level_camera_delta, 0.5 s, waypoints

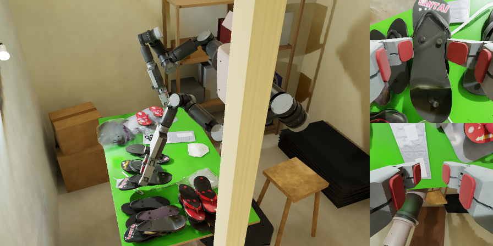R -93 970 1575, 34 92 -18, 0 19 98, 47. L -198 1055 1070, -38 89 -26, -7 25 97, 31. Camera 1120, 0 56 83, 100 0 0

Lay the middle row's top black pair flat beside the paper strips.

R500500500500500500499 L510527503501501500472
